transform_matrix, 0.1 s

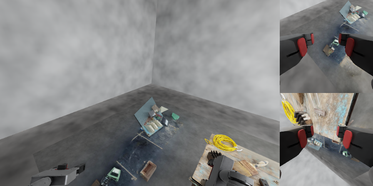R 621 -457 55, 55 -24 -80, -61 54 -58, 106. L 702 437 -8, 74 4 -67, 2 -100 -3, 106. Base. Camera 121 1 824, 92 -2 -40, 0 -100 3
right matrix: -0.569 -0.614 0.547 0.621 -0.809 0.537 -0.239 -0.457 -0.147 -0.579 -0.802 0.055; gripper: 0.106
left matrix: 0.675 0.024 0.738 0.702 -0.008 -0.999 0.039 0.437 0.738 -0.032 -0.674 -0.008; gripper: 0.106
base: 0.000 0.000 0.000

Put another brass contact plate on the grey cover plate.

right matrix: -0.571 -0.616 0.543 0.619 -0.808 0.539 -0.239 -0.457 -0.145 -0.575 -0.805 0.059
left matrix: 0.674 0.023 0.739 0.702 -0.009 -0.999 0.039 0.437 0.739 -0.032 -0.673 -0.008
